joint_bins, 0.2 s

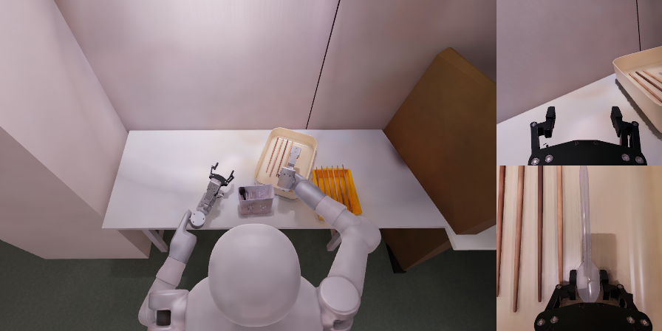R joints 69 29 -80 -73 122 18 -69, 618 -215 19, 54 -22 -81, -38 -93 0, 28. L joints -13 23 26 -94 -11 2 -1, 588 97 137, 90 -43 8, -39 -88 -26, 69. Camera -81 16 1206, 54 -2 -84, -4 -100 0

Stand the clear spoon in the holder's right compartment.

133 131 129 122 133 130 122 70 128 128 128 128 128 128 128 255
